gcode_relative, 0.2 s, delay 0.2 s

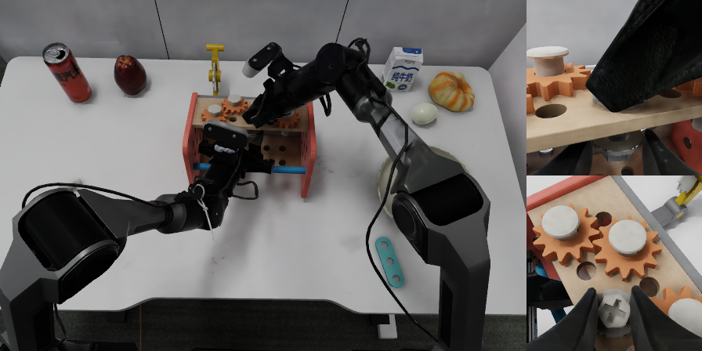R 439 9 165, 10 61 -79, 82 -50 -28, 20. L 417 13 119, 87 -34 -36, -32 -94 12, 32. Camera -2 -5 851, 41 -1 -91, 3 -100 3

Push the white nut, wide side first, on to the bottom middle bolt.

T1 G91 G1 X-0.2 Y0.2 Z0.0 A0.0 B0.1 C-0.3 S0.0
T2 G91 G1 X1.2 Y0.2 Z-0.5 A-0.1 B0.6 C-0.1 S44.2
